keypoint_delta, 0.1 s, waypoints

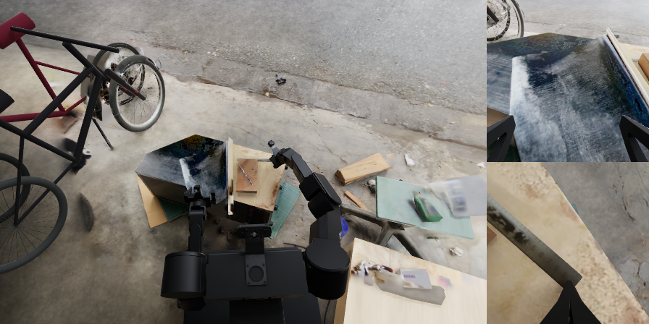R 161 1209 753, -30 87 39, 79 -1 62, 0. L -211 1146 547, -2 34 94, 100 0 2, 99. Camera 1225, 0 85 52, 100 1 0

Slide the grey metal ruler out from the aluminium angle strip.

R495500506502502497502502497 L500500500496500500504500500
